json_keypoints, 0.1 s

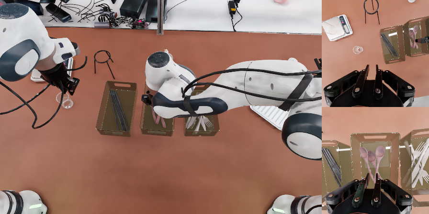R 436 12 77, 3 1 -100, -7 -100 -1, 25. L 403 345 264, 0 0 -100, -24 -97 0, 27. Camera -5 5 961, 45 -1 -89, 1 -100 2
{"right": {"points": [433.2, 10.3, 196.9, 437.8, 34.1, 77.3, 434.7, -10.7, 76.7]}, "left": {"points": [402.9, 344.5, 384.4, 397.4, 322.3, 264.3, 408.5, 367.6, 264.5]}}

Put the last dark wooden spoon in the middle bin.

{"right": {"points": [421.4, 1.0, 241.1, 423.2, 25.9, 121.1, 420.2, -24.0, 121.1]}, "left": {"points": [403.1, 344.4, 384.5, 397.4, 322.0, 264.4, 408.6, 367.7, 264.6]}}
